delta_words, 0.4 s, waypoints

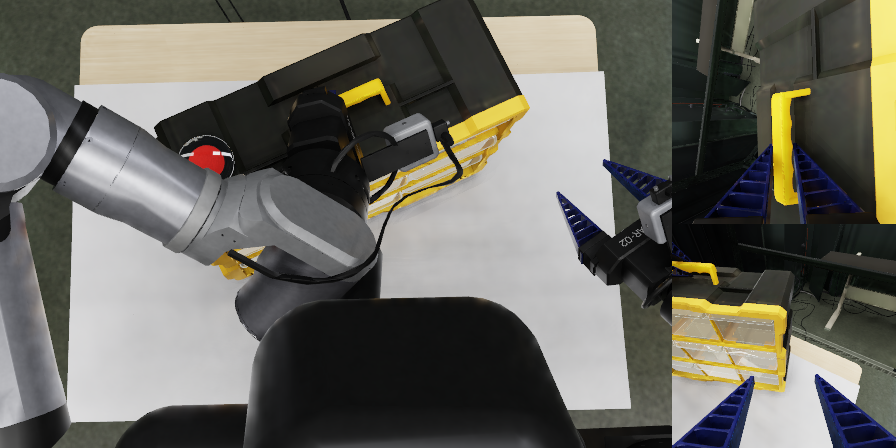R 273 893 193, -52 41 75, 82 0 57, 62. L 0 868 273, 13 67 73, 30 68 -67, 21. Camera 1208, 0 99 16, 100 0 0

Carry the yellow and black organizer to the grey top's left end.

R right 0 open 1 L right 6 up 25 away 8 tipaway 2 tipright 1 close 21
